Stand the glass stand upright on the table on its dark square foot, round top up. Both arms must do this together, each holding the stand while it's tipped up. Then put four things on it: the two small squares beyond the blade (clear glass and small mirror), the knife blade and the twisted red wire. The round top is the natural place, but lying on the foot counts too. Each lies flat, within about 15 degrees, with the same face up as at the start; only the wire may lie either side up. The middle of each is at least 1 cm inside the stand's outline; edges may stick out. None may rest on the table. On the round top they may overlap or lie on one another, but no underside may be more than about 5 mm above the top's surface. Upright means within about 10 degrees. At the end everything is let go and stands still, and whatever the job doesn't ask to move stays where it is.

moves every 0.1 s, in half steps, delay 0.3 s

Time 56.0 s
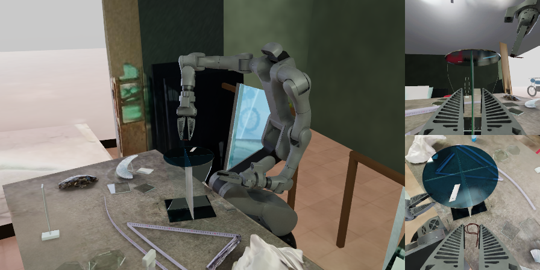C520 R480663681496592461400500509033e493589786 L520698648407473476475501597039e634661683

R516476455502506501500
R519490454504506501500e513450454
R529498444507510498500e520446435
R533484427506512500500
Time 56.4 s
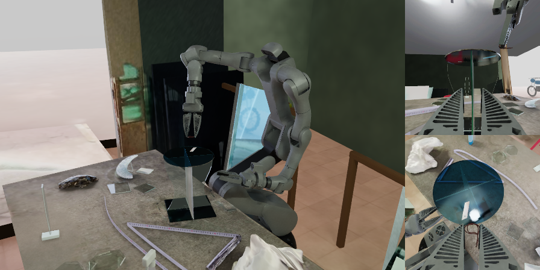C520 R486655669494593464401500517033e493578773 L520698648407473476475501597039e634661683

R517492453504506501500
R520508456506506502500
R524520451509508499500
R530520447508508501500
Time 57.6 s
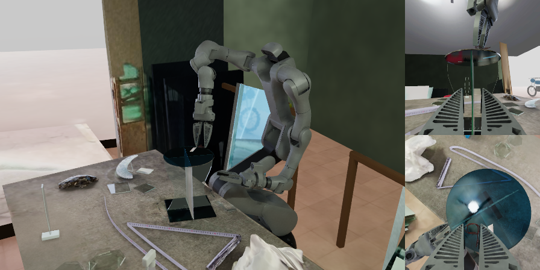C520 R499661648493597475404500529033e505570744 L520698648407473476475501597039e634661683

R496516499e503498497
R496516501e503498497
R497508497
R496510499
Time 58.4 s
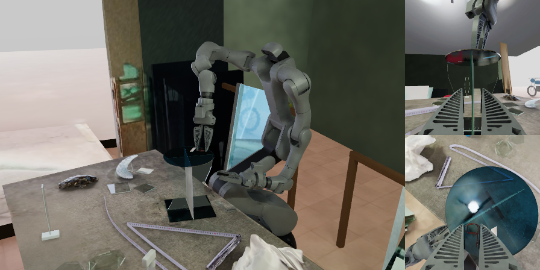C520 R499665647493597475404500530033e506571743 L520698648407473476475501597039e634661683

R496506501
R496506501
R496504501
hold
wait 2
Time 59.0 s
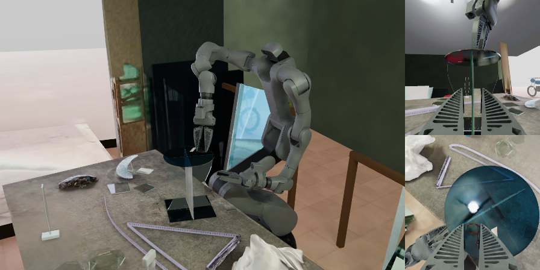C520 R499666647492596475404500530033e506571743 L520698648407473476475501597039e634661683

hold
R500500500502500501522
R500500500502500501522
R504500499500500500514
hold
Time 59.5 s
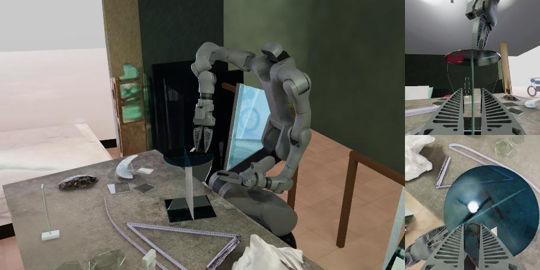C520 R499666647492596475405500530037e506571743 L520698648407473476475501597039e634661683

hold
hold
hold
hold
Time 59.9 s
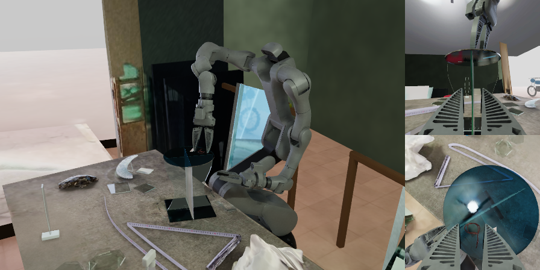C520 R499666647492597475404499530053e506571743 L520698648407473476475501597039e634661683

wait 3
R500486500
R500472500
R489458507
R478450513
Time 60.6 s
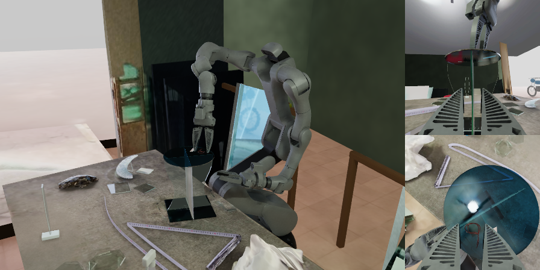C520 R499666647492597475405500530053e506571743 L520698648407473476475501597039e634661683

R460452522497504501500
R447458528495506502500
R442460532493508502500
R435468534492508504508
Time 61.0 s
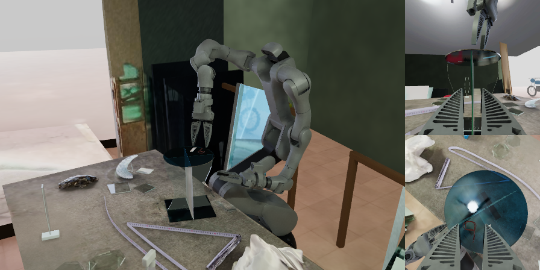C520 R496658648491596475405499530053e506567745 L520698648407473476475501597039e634661683

R430476534492506505508
R432482535492506504505
R432492535492508504509e482492551
R432502535492508504509e483498551
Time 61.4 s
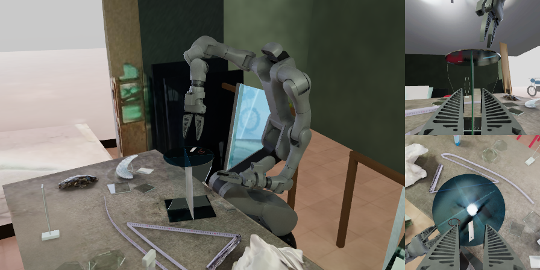C520 R485652655489595472406499535058e501564754 L520698648407473476475501597039e634661683

R429504536492508504505
R431512537492508504509
R435526538495508502509
R438530537495506502505
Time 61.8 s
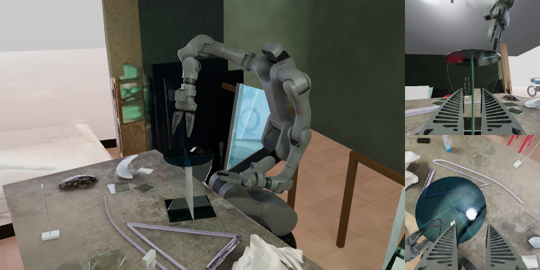C520 R472650661485593467408499539068e497564764 L520698648407473476475501597039e634661683

R440536536495506502509
R443544534493508502509
R445546533493508502505
R466530522
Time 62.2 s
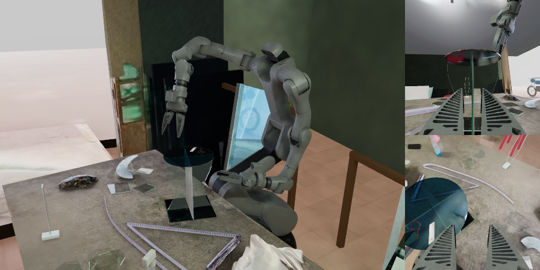C520 R459654668481591464410498544077e495567773 L520698648407473476475501597039e634661683

R470534519497504501509
R460546522497506503509
R453558530495508502505
R472538519e496538522
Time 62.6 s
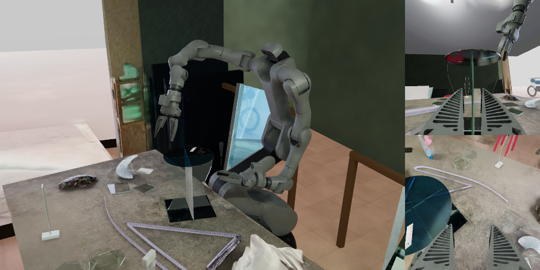C520 R450660673478590461412499548085e493573780 L520698648407473476475501597039e634661683

R474542518497504501509e499542521
R466556522497506503509
R460566528494508504505
R476542519
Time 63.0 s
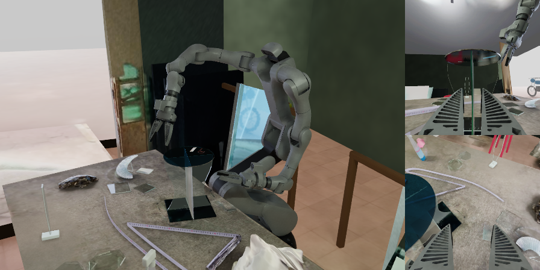C520 R443668676474588460414499551093e492579784 L520698648407473476475501597039e634661683

R479544516497504501506
R471556515495506502506
R464572523495508502500
R479546516
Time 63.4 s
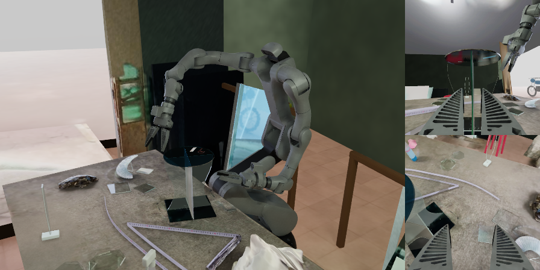C520 R436677680471586458417498555100e492586788 L520698648407473476475501597039e634661683

R482546515497504501500
R474558514495506502500e509552512
R471576521495508502500e512564513
R488554517
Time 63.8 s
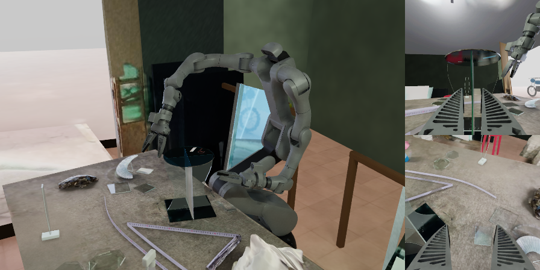C520 R431686682467584457419499558103e493592790 L520698648407473476475501597039e634661683

R489552513497504501500
R477558511494504504500
R477576515494506504500
R489552513
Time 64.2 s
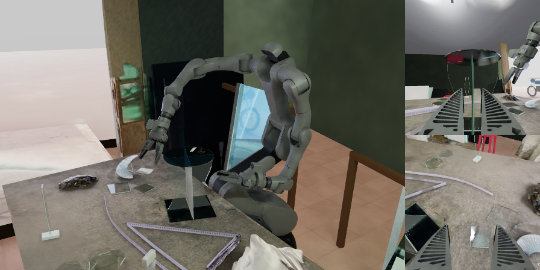C520 R426697685464582456422499562103e495601791 L520698648407473476475501597039e634661683

R495552509497504501500
R486562508497506503500
R490574511497506503500
R495554507e518546496
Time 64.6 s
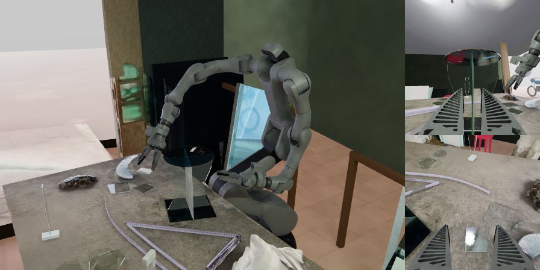C520 R422707687460579454424500565103e497608792 L520698648407473476475501597039e634661683

R501546504499502502500e517540494
R504550508
R502544507
R499534504
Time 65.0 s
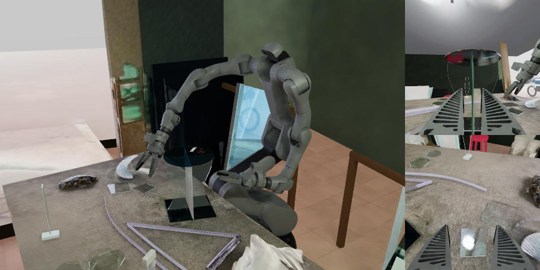C520 R419716687457577454427500568103e499615790 L520698648407473476475501597039e634661683

R501528503500500500500
R502524501
R504520501
R502518501
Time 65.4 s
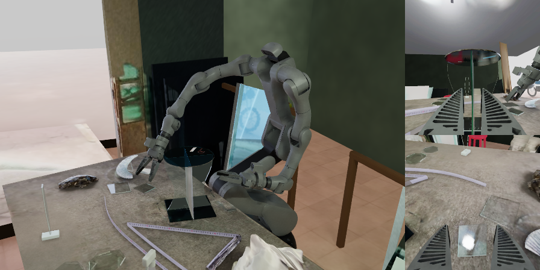C520 R418723688456577454428500569103e501619788 L520698648407473476475501597039e634661683

R501516503
R501516503499498502500
R501516503
R503514503
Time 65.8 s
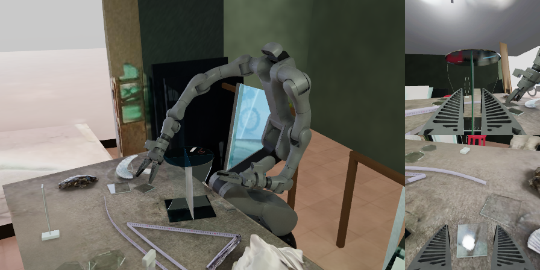C520 R418726688456577454428500569103e502621787 L520698648407473476475501597039e634661683

R504508501
R504506501
R504506501
R504506501
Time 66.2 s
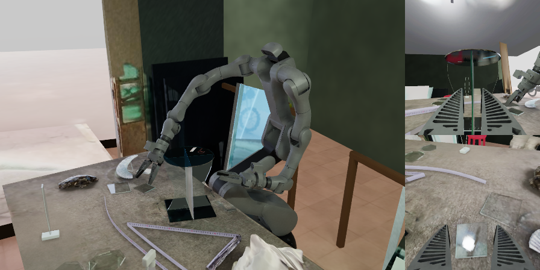C520 R418728689456577454428500569103e503622787 L520698648407473476475501597039e634661683

R504506501
R502504501
hold
hold
hold
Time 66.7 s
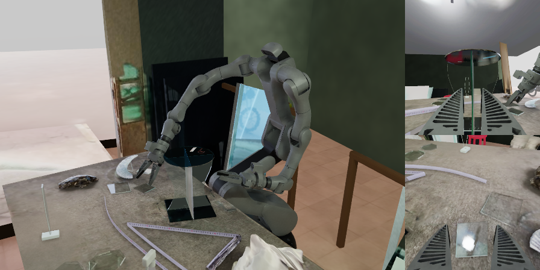C520 R418729689456577453427500569103e503623787 L520698648407473476475501597039e634661683

R503512503
R504526506
R506534506
R507534505
R506526502
R504520501
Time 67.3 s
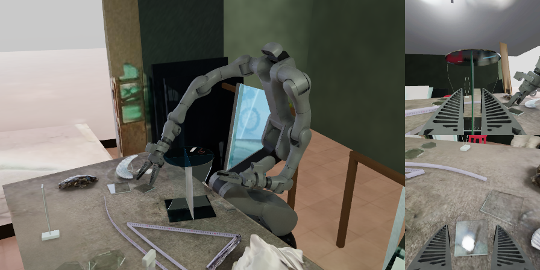C520 R418732689456577453427500569103e504624786 L520698648407473476475501597039e634661683

R501512498
R501508498
R501504498
R500504500
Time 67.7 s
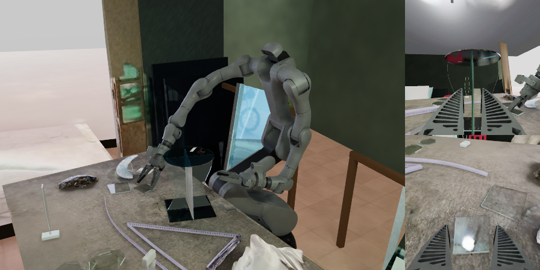C520 R419736690456577453427500569103e505627785 L520698648407473476475501597039e634661683

hold
hold
R500500500500500500495
R500500500500500500495
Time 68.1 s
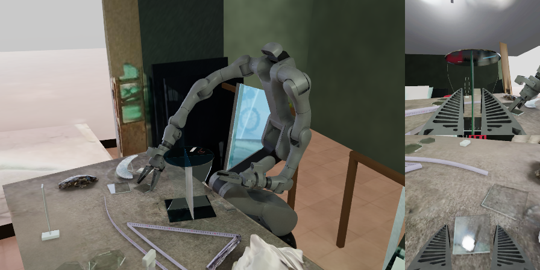C520 R419737690456577453427500569103e506628784 L520698648407473476475501597039e634661683

R500500500500500500495
R500500500500500500495
R500500500500500500495
R500500500500500500495
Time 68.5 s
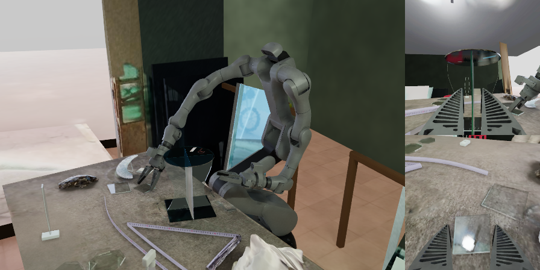C520 R419737690456577453427500569098e506628784 L520698648407473476475501597039e634661683

R500500500500500500495
R500500500500500500495
R500500500500500500495
R500500500500500500495
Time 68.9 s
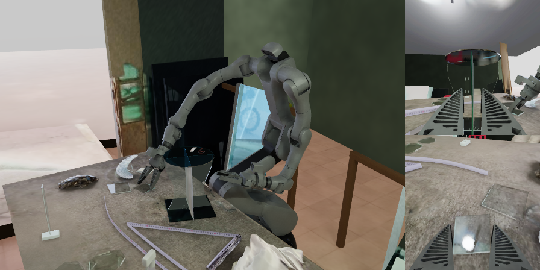C520 R419737690456577453427500569090e506628784 L520698648407473476475501597039e634661683

R500500500500500500495
R500500500500500500495
R500500500500500500495
R500500500500500500495
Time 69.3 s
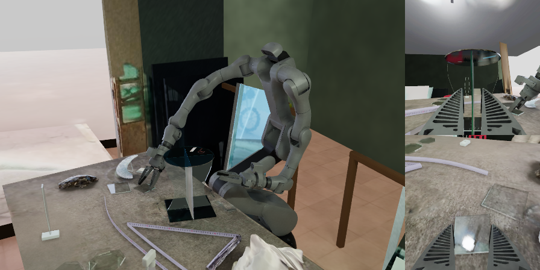C520 R419737690456577453427500569082e506628784 L520698648407473476475501597039e634661683

R500500500500500500495
R500500500500500500495
R500496500500500500507
R500490500
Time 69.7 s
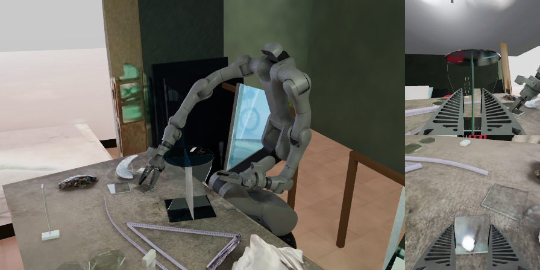C520 R419737690456577453427500569078e506628784 L520698648407473476475501597039e634661683

R500478500
R495468502
R493458502
R493452502
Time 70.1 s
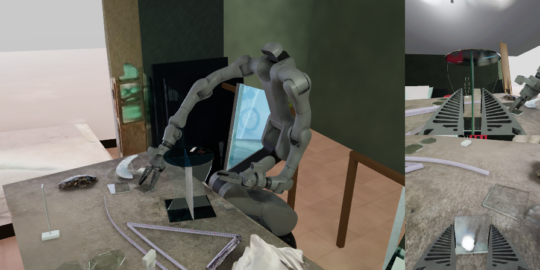C520 R420737689456577453427500568077e505627785 L520698648407473476475501597039e634661683

R493466502
R493484502e500500506
R496494501
R502504505
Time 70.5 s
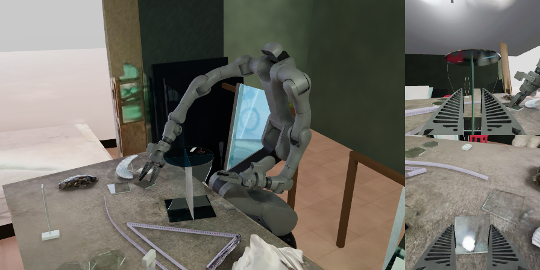C520 R420730690456577453427499568077e503624788 L520698648407473476475501597039e634661683

R501502504
hold
hold
hold
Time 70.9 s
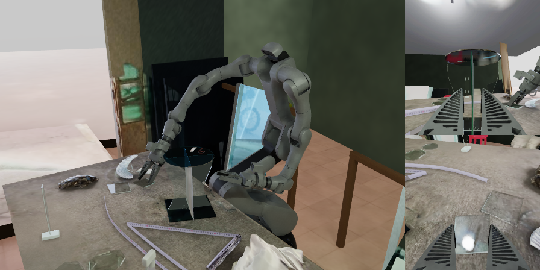C520 R420729689456577453427500568077e503623789 L520698648407473476475501597039e634661683

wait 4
R501474498
R503450497500498500500
R505414491498492499500
R510392489499488497500
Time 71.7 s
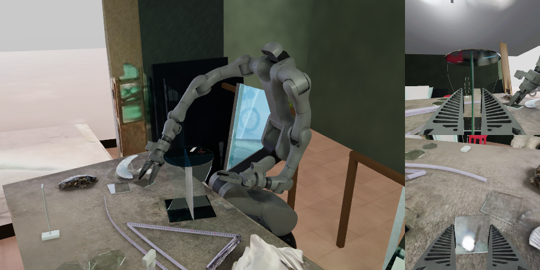C520 R420728690456577454427500568077e503622789 L520698648407473476475501597039e634661683

R512380483497488497500
R516380478497488497500e487456525
R524384475499488497500e489462517
R533400480501486498500
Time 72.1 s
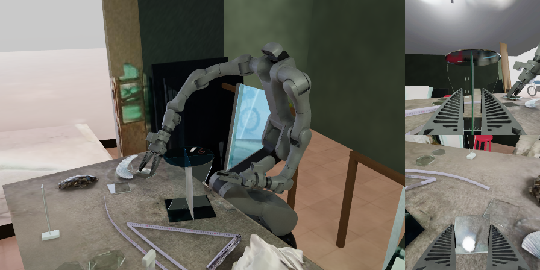C520 R422713688460577451423500564077e500614795 L520698648407473476475501597039e634661683

R536400473499486497500
R536392464498488499500
R545396459498488499500
R547400458498488499500e490470488
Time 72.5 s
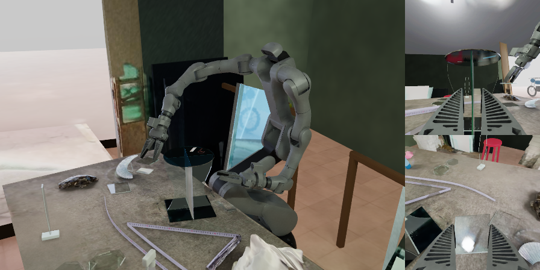C520 R428691683466578447418502557077e497606798 L520698648407473476475501597039e634661683

R551408453498488499500e490476479
R563424450501488498500
R572430443500488500500
R572426437499490502500
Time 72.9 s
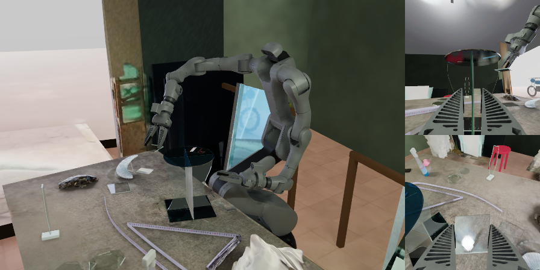C520 R436670675470577443413503550077e495598796 L520698648407473476475501597039e634661683

R568446442500490500500
R560460447500492500500e497496461
R556468450500492500500e499502461
R543492471
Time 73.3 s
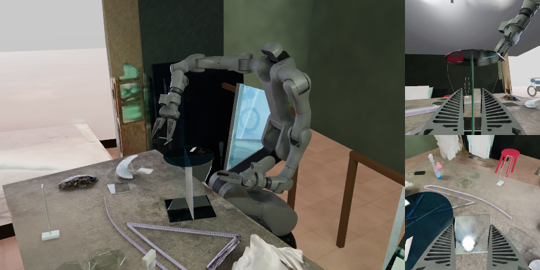C520 R449657665474577442410503544077e493593791 L520698648407473476475501597039e634661683

R543496469
R553492460500496500500
R564486447498492499500
R541488464
